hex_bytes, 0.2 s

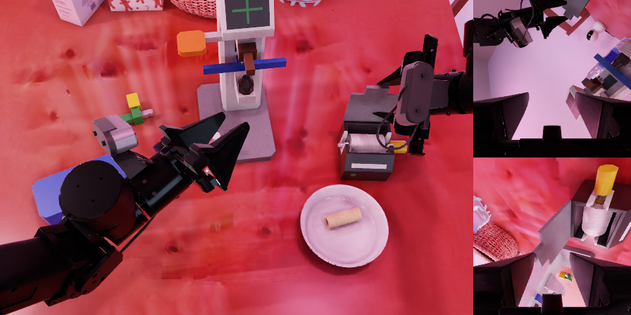R 231 582 428, -51 73 46, -15 46 -88, 46. L -9 472 306, 75 -12 65, -46 61 64, 64. Camera 711, 0 88 48, 100 0 0

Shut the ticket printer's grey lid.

7F38BC7D381381E78879080080080080080080045F
